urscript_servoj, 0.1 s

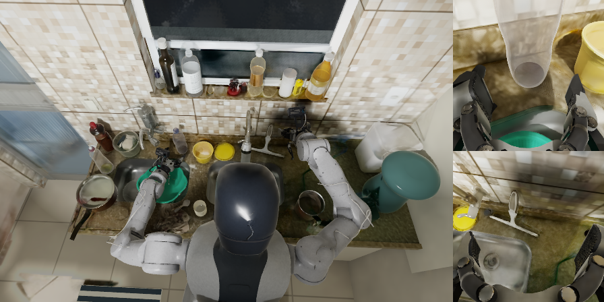R joints -17 -42 54 -110 -37 32 81, 557 -235 335, 81 13 -57, 16 -99 1, 121. L joints 73 -48 -71 -77 48 -15 8, 573 333 54, 93 -35 -13, -35 -94 3, 89. Camera -142 26 1286, 51 3 -86, 4 -100 0
servoj([-0.2947, -0.7378, 0.9357, -1.9122, -0.6450, 0.5518, 1.4147]) # right
rq_move(0) # right
servoj([1.2702, -0.8454, -1.2336, -1.3458, 0.8330, -0.2669, 0.1348]) # left
rq_move(67) # left

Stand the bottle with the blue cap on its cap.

servoj([1.1521, -0.9152, -1.1884, -1.2264, 0.8718, -0.2876, 0.1369]) # left
rq_move(65) # left
